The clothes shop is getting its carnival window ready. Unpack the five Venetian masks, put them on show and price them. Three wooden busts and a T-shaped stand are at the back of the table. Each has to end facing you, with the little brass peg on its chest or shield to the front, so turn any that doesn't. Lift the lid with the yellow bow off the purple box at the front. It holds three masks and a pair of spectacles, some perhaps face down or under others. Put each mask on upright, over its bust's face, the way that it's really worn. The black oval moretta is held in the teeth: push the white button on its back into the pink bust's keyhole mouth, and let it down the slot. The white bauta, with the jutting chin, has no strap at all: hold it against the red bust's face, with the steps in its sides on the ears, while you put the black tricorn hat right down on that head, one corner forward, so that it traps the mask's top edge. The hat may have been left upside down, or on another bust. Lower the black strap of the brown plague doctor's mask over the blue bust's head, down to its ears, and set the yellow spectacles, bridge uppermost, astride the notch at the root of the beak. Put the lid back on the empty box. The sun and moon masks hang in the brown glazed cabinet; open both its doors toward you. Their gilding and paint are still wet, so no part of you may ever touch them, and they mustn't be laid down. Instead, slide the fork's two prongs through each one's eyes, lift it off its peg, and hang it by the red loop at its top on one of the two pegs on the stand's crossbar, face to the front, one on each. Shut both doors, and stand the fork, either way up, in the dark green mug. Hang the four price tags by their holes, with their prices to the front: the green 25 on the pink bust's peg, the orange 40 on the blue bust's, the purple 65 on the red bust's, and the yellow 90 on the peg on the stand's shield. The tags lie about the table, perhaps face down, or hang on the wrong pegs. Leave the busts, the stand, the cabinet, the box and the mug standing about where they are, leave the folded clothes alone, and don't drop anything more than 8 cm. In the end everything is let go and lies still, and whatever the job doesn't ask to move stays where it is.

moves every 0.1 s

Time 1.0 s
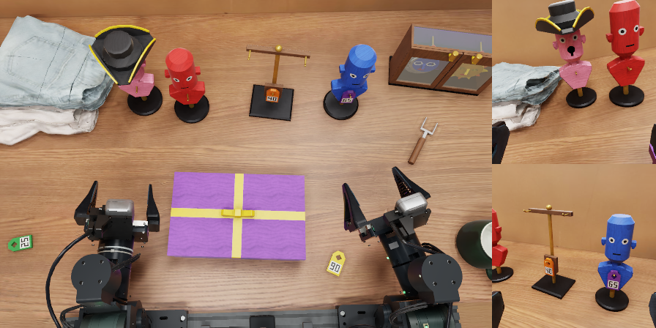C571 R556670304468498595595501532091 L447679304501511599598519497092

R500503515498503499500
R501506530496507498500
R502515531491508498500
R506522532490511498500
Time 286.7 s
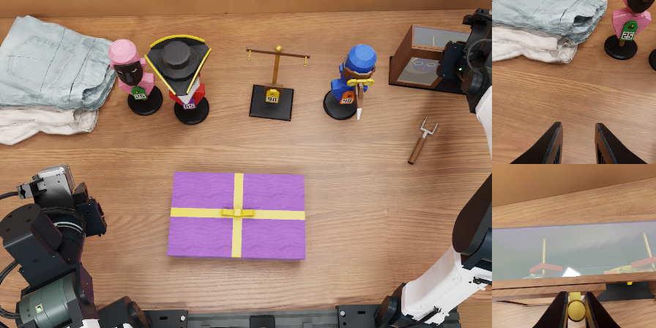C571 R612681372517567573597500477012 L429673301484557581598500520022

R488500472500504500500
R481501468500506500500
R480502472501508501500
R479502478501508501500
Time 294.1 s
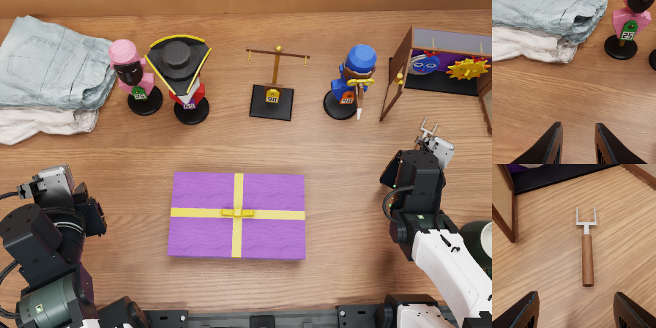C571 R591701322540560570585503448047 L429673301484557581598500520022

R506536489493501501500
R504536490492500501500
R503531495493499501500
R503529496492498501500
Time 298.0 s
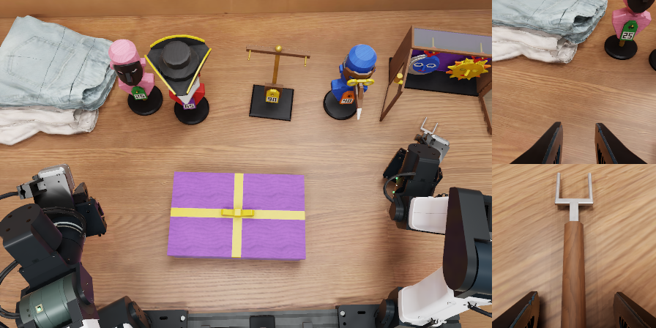C571 R600721330540565564585500448047 L429673301484557581598500520022

R500497503
R500497503
R500498502
hold
hold
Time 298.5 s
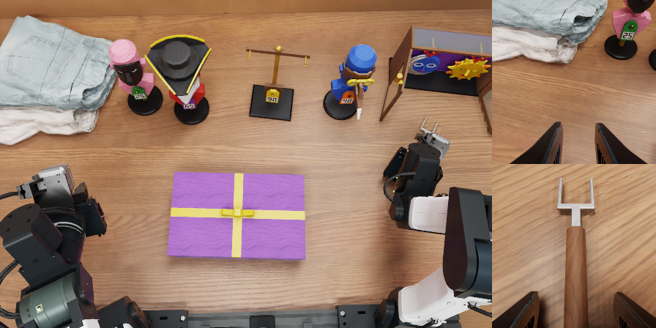C571 R600721330540565565585500448047 L429673301484557581598500520022

R500500500500500500460
R500500500500500500460
R500500500500500500475
R500500500500500500487
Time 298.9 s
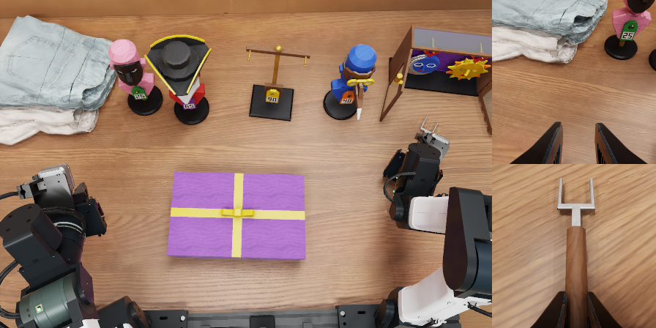C571 R600721330540565565585500448013 L429673301484557581598500520022

R500500500500500500487
R500500500500500500487
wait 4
R501484501501499500490
R502468502
R508462504503497499490
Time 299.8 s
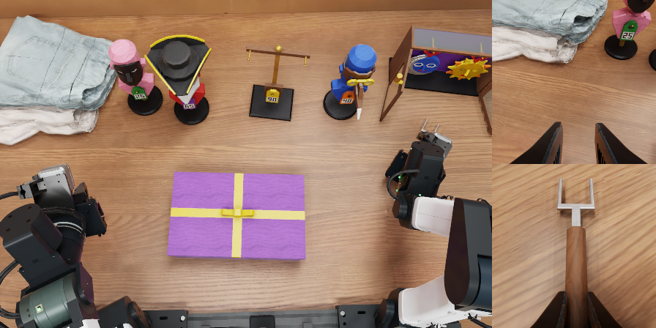C571 R600717329539566564586500448014 L429673301484557581598500520022

R513460510506494498490
R522472509503489498490
R526481507501485498490
R529483509500480498490
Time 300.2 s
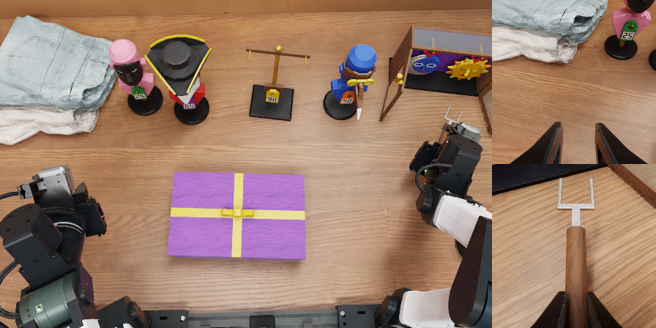C571 R609709331538563568587500451014 L429673301484557581598500520022

R528484511500476498490
R520488511500477499490
R515491511500477499490
R513491510500477499490
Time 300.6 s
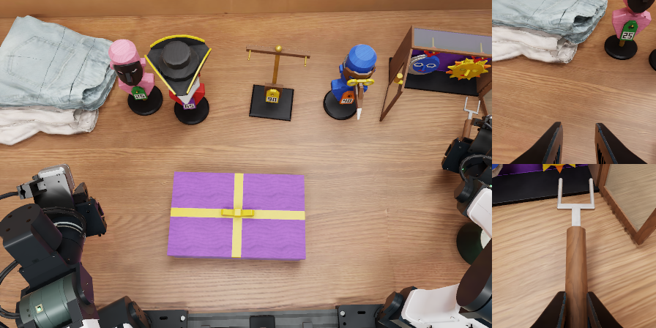C571 R622705333527563573594499466014 L429673301484557581598500520022

R513492514501480499490
R510493519501483500490
R500500521500487501490
R496504520499491502490
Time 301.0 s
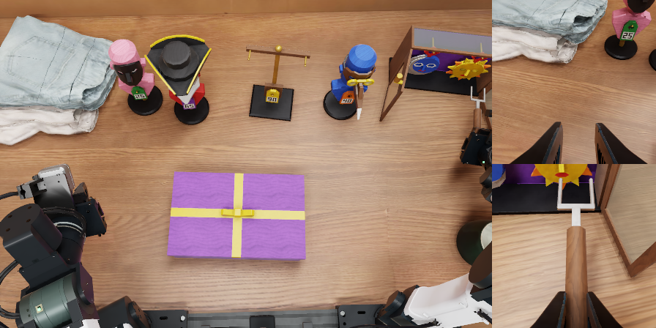C571 R628703339517563576598498481014 L429673301484557581598500520022

R494506517498494503490
R494505513498496503490
R493502512499497502490
R492502512500497502490
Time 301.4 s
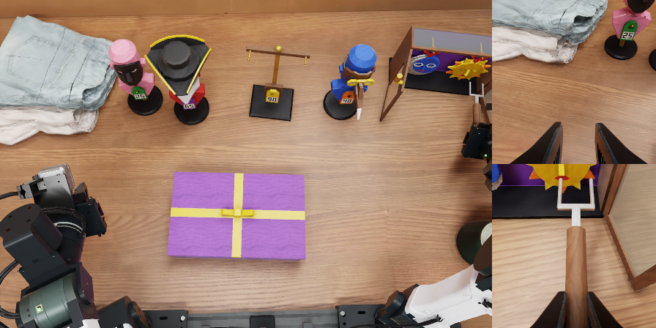C571 R629704342515564576598498482014 L429673301484557581598500520022

R493502512499497502490
R493502511499498502490
R493501512
R493502509
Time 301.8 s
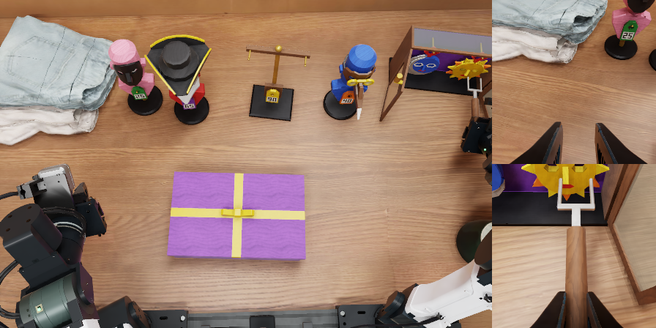C571 R629704346513564576599498484014 L429673301484557581598500520022

R494503506
R494503503
R495502503
R494501503
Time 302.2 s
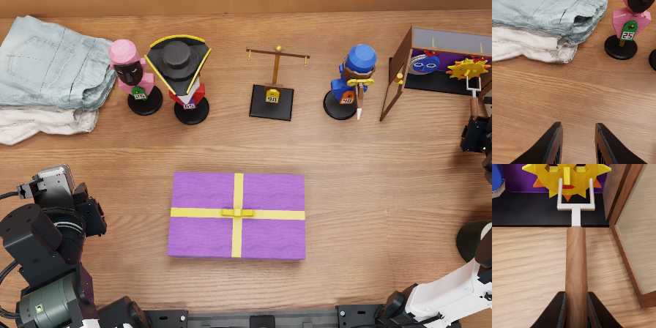C571 R629705346513564576599498484014 L429673301484557581598500520022

R494501503
R495502502
R498501501
hold
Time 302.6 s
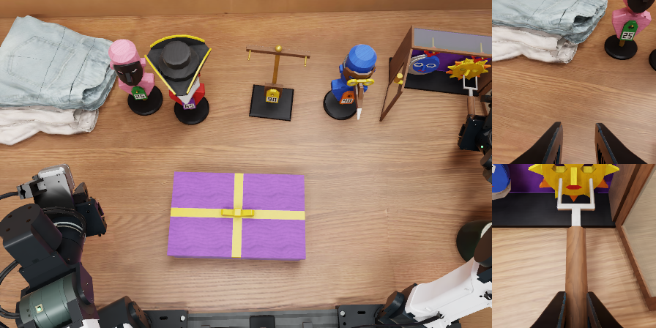C571 R628705347512564576599500485014 L429673301484557581598500520022

hold
hold
R500501503
R500501506500499500490
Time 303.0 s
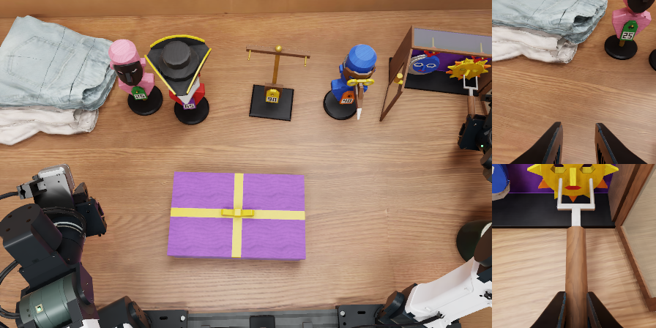C571 R628705347512564576599500484014 L429673301484557581598500520022

R499501507
R499500504
hold
hold
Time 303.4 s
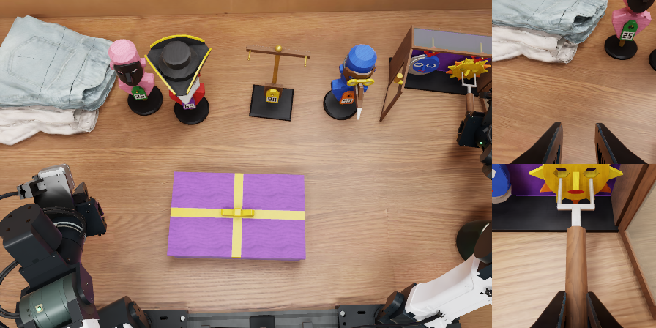C571 R628705349511564576599500485014 L429673301484557581598500520022

hold
R501500504501499499490
R503500508
R503501512
R503499513501498499490
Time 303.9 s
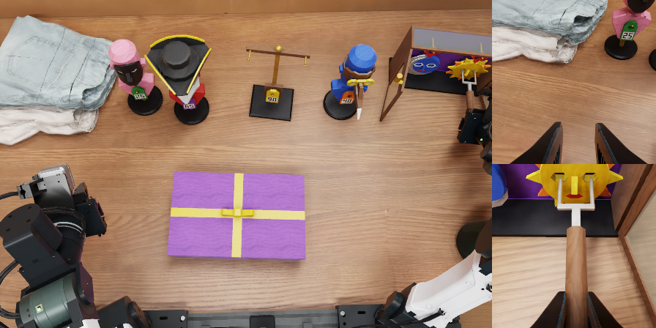C571 R629705351511564576599500486014 L429673301484557581598500520022

R502499512
R502499510501498499490
R501501509
R500502508
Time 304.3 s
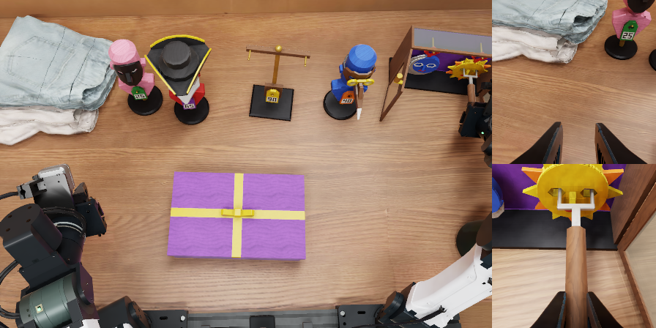C571 R630705355511563577599499487014 L429673301484557581598500520022

R500501508501498499490
R500501508
R500500506
R500499504
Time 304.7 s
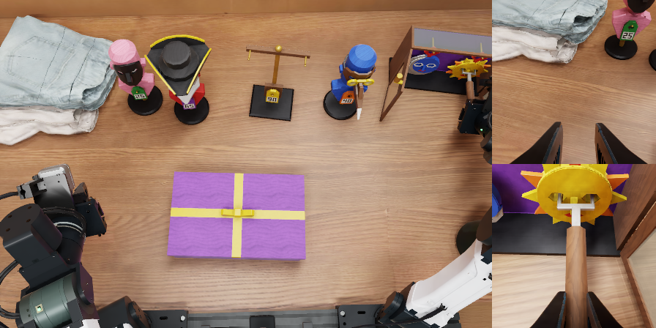C571 R630706357510563577599499488014 L429673301484557581598500520022

R500499502
hold
hold
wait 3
R499496497
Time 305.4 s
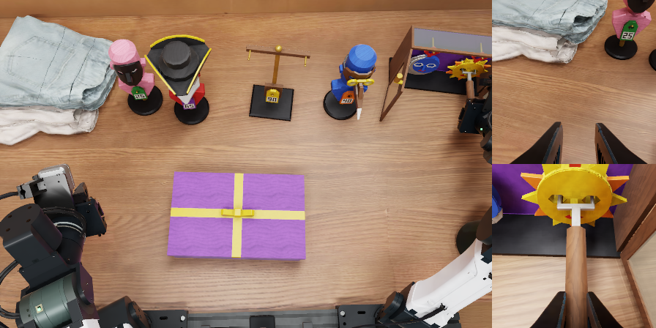C571 R630706357510563577599499488014 L429673301484557581598500520022

R497494494501499499490
R499493493502500498490
R502492492
R502494490
R500494491501501499490
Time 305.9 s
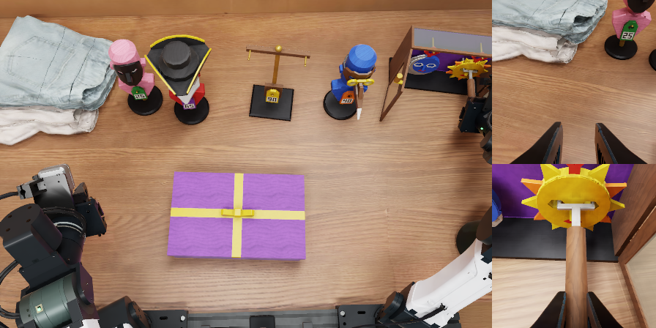C571 R630705358511562578599498488014 L429673301484557581598500520022

R498493494502500499490
R498494493
R499494492
R499495492
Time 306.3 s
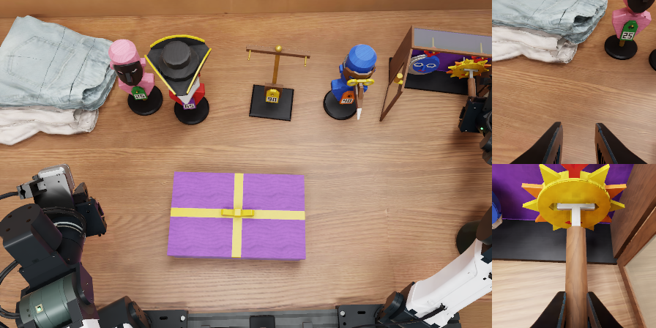C571 R630705358511561579599497488014 L429673301484557581598500520022

R499495492
R498495492
R498495492
R499494495
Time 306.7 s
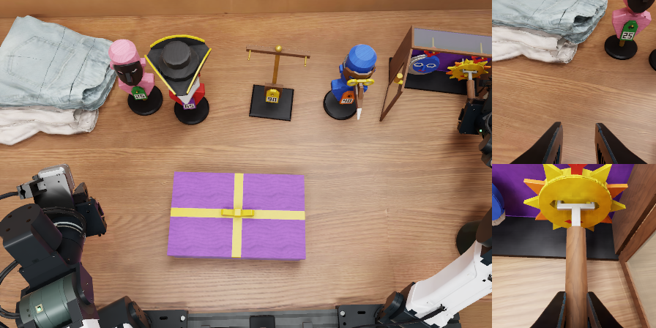C571 R629705357511561579599497488014 L429673301484557581598500520022

R500494497
R500497498
R501499498
hold
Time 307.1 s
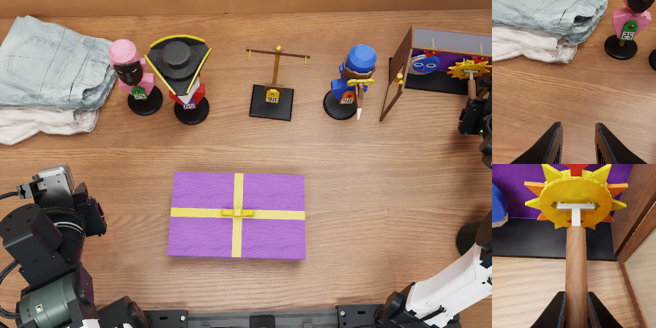C571 R629704356512560579599497488014 L429673301484557581598500520022

hold
hold
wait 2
R499499497
R498499493
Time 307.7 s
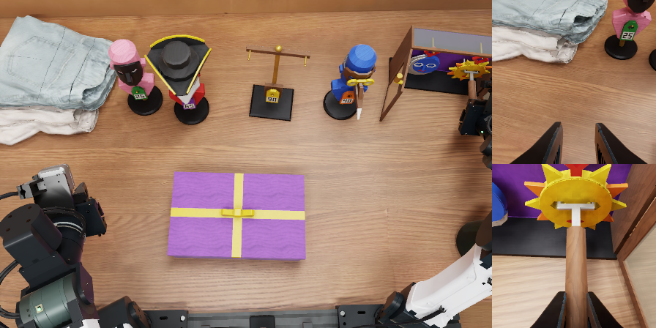C571 R629704356511560579599497488014 L429673301484557581598500520022

R498500489502500500490
R498501488504500500490
R497505489506500501490
R496507491506500502490
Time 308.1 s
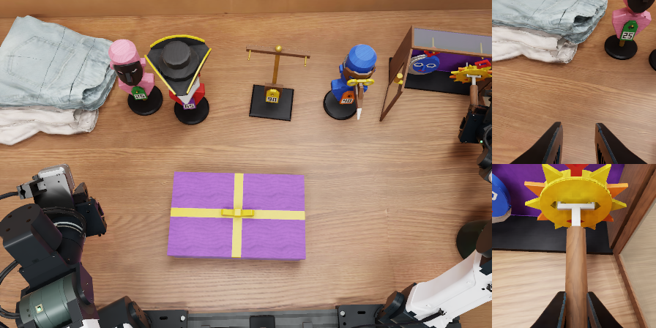C571 R629703352513555583599496488014 L429673301484557581598500520022

R496508492505500503490
R496508492505500503490
R497508493505500503490
R497510492504500504490
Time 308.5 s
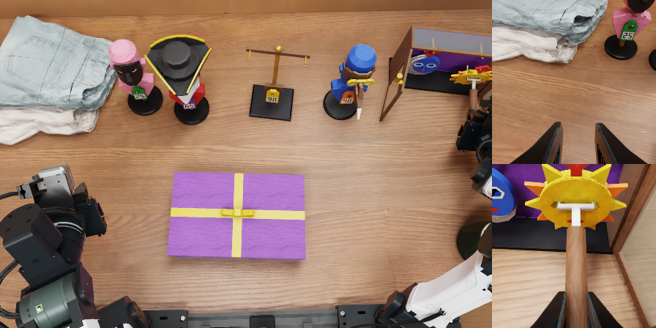C571 R628704350513548587599496488014 L429673301484557581598500520022

R497510494503500504490
R497511496500500505490
R498511499499500504490
R498511499498501504490
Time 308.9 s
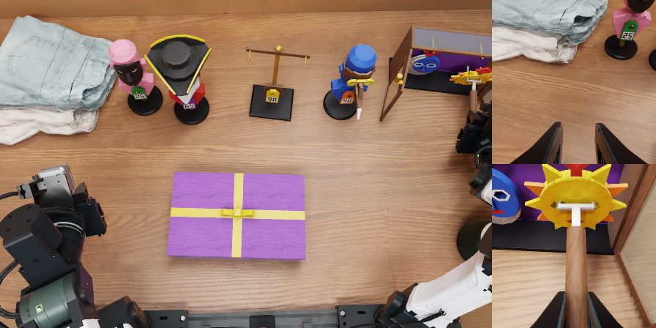C571 R628703349512546588599497489014 L429673301484557581598500520022

R499511499498501504490
R499511499498501504490
R499511499498501503490
R500510499498501502490
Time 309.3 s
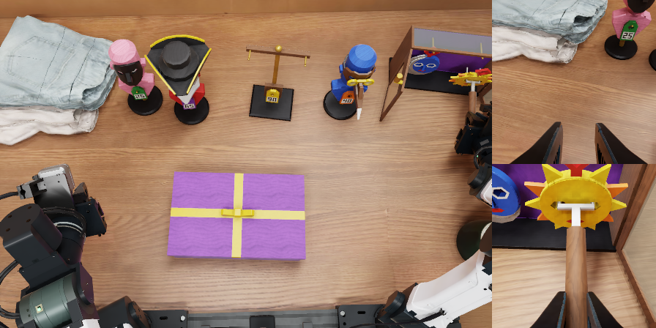C571 R628705349511546588599499488014 L429673301484557581598500520022

R500507499
R500503500
hold
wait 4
R499495488504501499490
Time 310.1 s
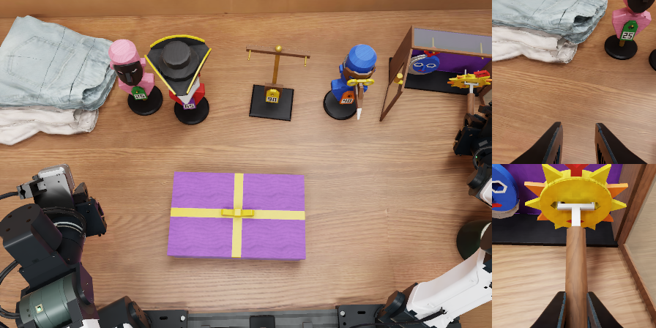C571 R628706348511546588599499488014 L429673301484557581598500520022

R498490475508501497490
R495485464506500498490
R493474463505498498490
R493467473506497496490
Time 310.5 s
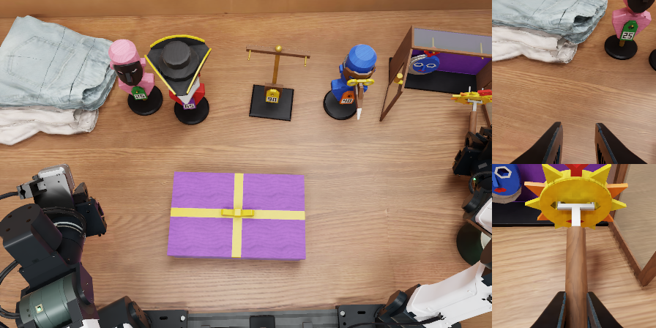C571 R627705336515543589599500484014 L429673301484557581598500520022

R491467473504496496490
R488472469502496498490
R490472471502496498490
R488466469503496497490
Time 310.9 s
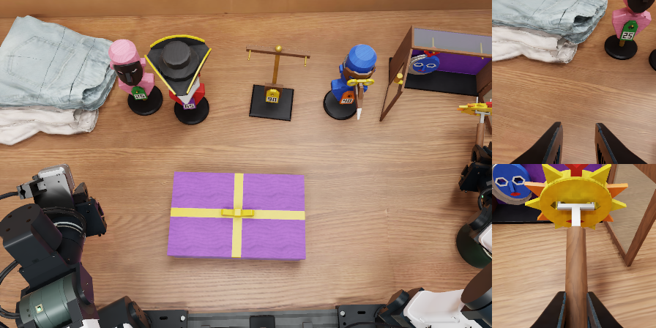C571 R625699327515544589599501483014 L429673301484557581598500520022

R484464464503496497490
R477461466504496497490
R473459474504495496490
R467464484504495497490
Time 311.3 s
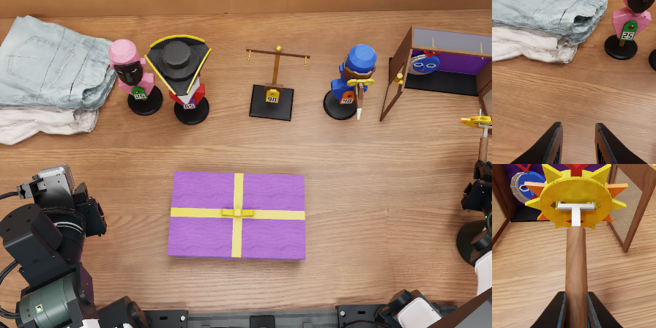C571 R618688314514544589599502483014 L429673301484557581598500520022

R465467489503496496490
R462473493502497498490
R459478496
R461481496
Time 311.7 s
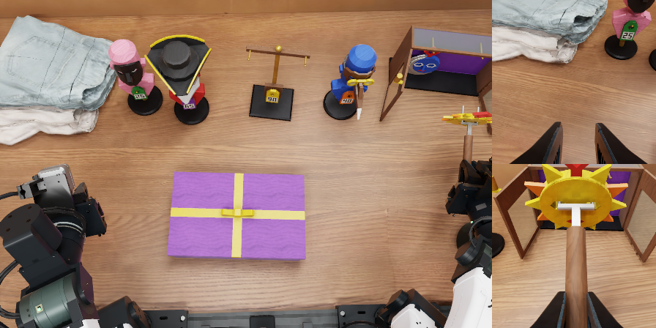C571 R604679312510542590599500489014 L429673301484557581598500520022

R474487496
R476489497501504500490
R471492498500504501490
R464491498500504501490
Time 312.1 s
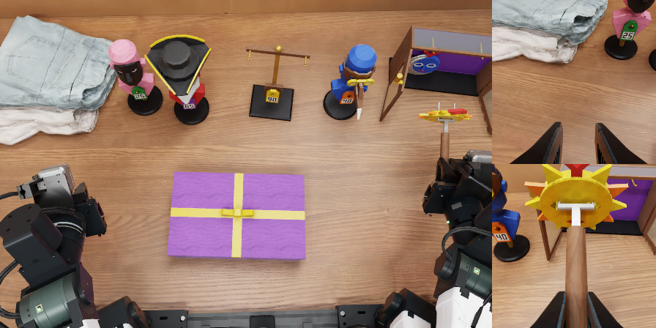C571 R591676312508541591600499492014 L429673301484557581598500520022

R477492497501505500490
R480493498501507500490
R476496499500508501490
R470495500500507501490
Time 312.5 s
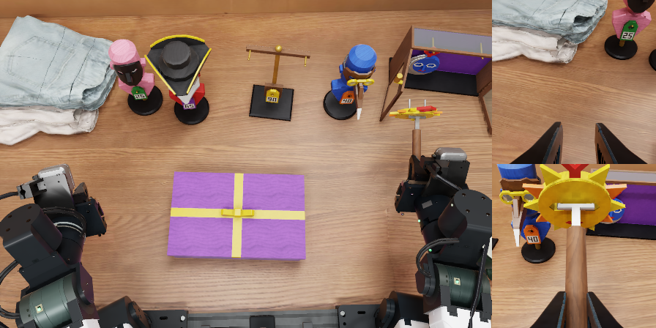C571 R578674313504541591600500495014 L429673301484557581598500520022

R476494500500509500490
R482492500501511500490
R480490503502511500490
R476486506504510500490
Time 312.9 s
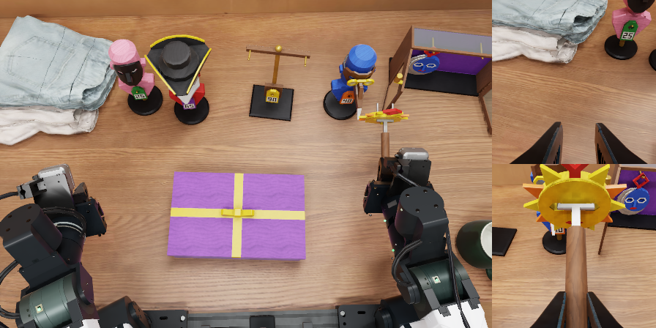C571 R565678313505546589600498496014 L429673301484557581598500520022

R474482508505510501490
R473478511507510502490
R471478513508510503490
R470480514508509503490
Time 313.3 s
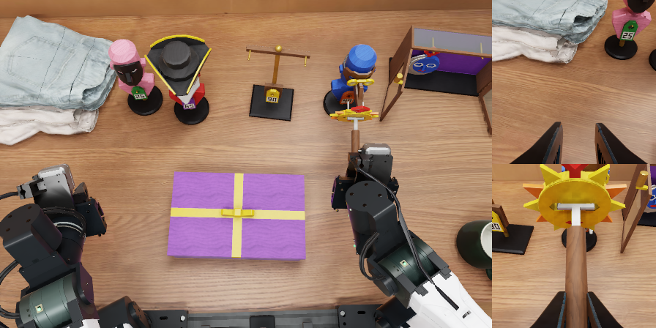C571 R552679316507547588600497494014 L429673301484557581598500520022

R480480511507509503490
R480483512507508503490
R474484515508507504490
R466489517507505503490
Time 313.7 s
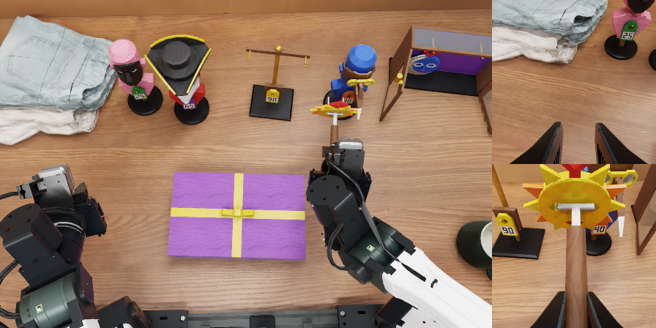C571 R543682319509546588600496491014 L429673301484557581598500520022

R476488513506505503490
R476489515506505503490
R475490517506505504490
R475492516506503503490
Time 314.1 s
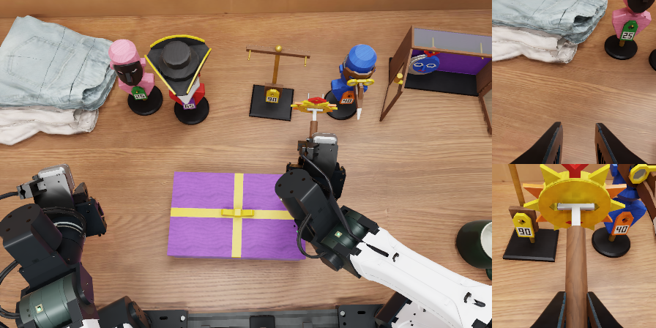C571 R535684323511545588599497490014 L429673301484557581598500520022

R481492516504503503490
R485489518504503503490
R486488519504503503490
R490486515504503503490
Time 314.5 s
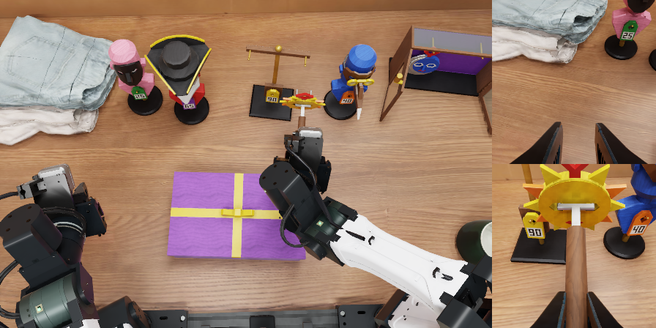C571 R530688327511546588599497489014 L429673301484557581598500520022

R494485514502502503490
R496482515502502503490
R497483515501502503490
R498486514
